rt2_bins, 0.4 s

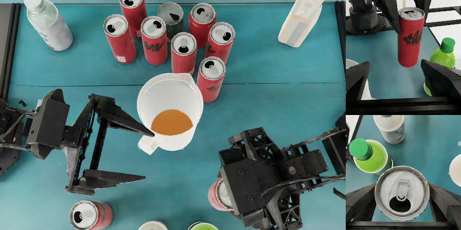R -130 -80 240, -17 53 -83, 95 31 1, 55. L -74 58 274, -17 -96 -20, -99 17 1, 64. Camera -165 6 807, 28 1 -96, 0 -100 -1

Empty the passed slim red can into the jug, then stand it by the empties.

0 153 171 163 129 129 108 85 128 128 128 128 128 128 0
